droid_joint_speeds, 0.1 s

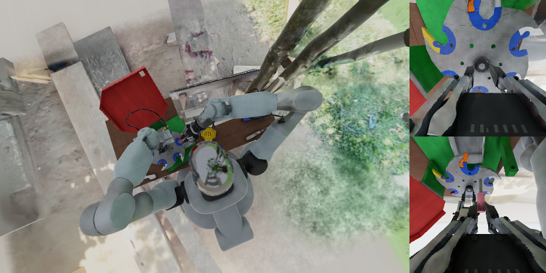R joints -98 -45 89 129 -81 25 31, 237 81 661, -12 70 -71, -98 -18 0, 16. L joints 63 70 -40 -134 -85 22 42, 263 198 556, 0 -1 -100, -100 -5 0, 32. Camera 51 23 1626, 17 -7 -98, -37 -93 0

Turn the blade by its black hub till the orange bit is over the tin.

[0.00, 0.00, 0.00, 0.00, 0.00, 0.00, 0.00, 1.00, -0.04, 0.04, 0.05, -0.03, -0.53, 0.32, -0.24, 1.00]
